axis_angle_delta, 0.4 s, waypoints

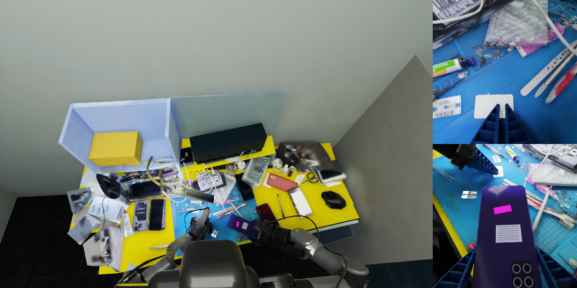R 272 -221 72, 35 68 -64, 89 -46 0, 73. L 358 2 16, 65 -28 -70, -40 -92 0, 7. Camera 63 -42 1348, 49 -2 -87, -6 -100 -1

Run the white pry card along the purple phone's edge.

right position: 0.0 0.0 0.0; rotation: 0.02 -0.94 -0.33 0.1; gripper: 5.8
left position: -0.5 0.5 0.9; rotation: 0.24 0.85 0.48 0.4; gripper: 6.0
